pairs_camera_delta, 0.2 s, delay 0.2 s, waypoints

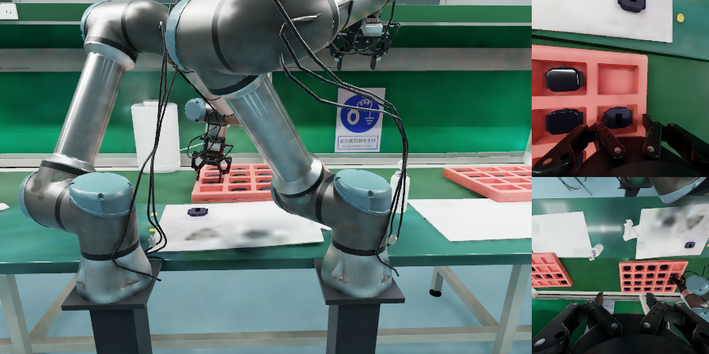R 246 -298 1074, 1 68 74, -100 2 -1, 87. L -210 13 1433, -19 93 31, -98 -15 -13, 73. Camera 503, 0 -95 -33

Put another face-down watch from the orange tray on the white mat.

L: position x=-11 y=-1 z=-3 rotation rx=-0.3 ry=-0.1 rz=+0.1 grip=-1
